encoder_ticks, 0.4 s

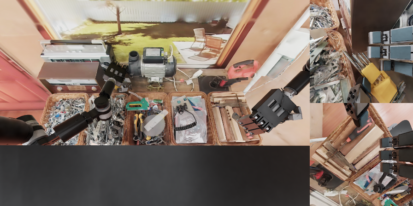R joints 124 -16 -119 -75 -43 -119 63, 289 -480 202, 38 -8 -92, 9 -99 12, 60, tips -113 -58 135, -121 -126 136, -96 -146 136, -73 -166 129. L joints -96 -72 -60 72 -115 37 -60, 563 231 76, -23 43 -88, 88 48 0, 17, tips -110 68 130, -110 112 118, -67 108 120, -45 126 114. Torso joints 109. Base. Head 0 63. Camera 42 0 864, 45 -1 -89, 0 -100 1
3459,1871,692,1190,1555,692,2765,60,-113,-58,135,-121,-126,136,-96,-146,136,-73,-166,129,957,1233,1364,2868,743,2464,1363,17,-110,68,130,-110,112,118,-67,108,120,-45,126,114,109,0,0,2048,2048,2765

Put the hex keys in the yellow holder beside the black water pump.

3459,1871,692,1190,1555,692,2765,60,-113,-59,135,-121,-126,136,-97,-146,136,-73,-165,129,949,1233,1364,2841,763,2453,1337,16,-110,67,130,-110,112,118,-67,107,120,-45,126,114,109,0,0,2048,2048,2765
